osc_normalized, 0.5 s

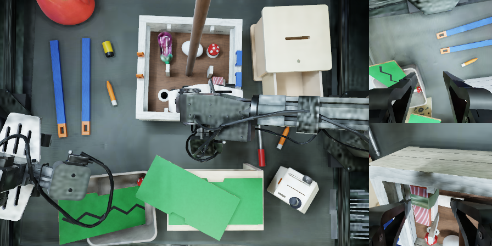R 87 -79 73, 21 -26 -94, 3 96 -26, 58. L -50 243 208, 0 0 -100, 98 -17 0, 42. Camera -2 3 701, 3 -3 -100, 0 -100 3

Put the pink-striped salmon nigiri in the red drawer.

[0.000, 0.055, -0.005, 0.000, 0.000, 0.000, -0.79, 0.000, 0.000, 0.000, 0.000, 0.000, 0.000, -0.33]
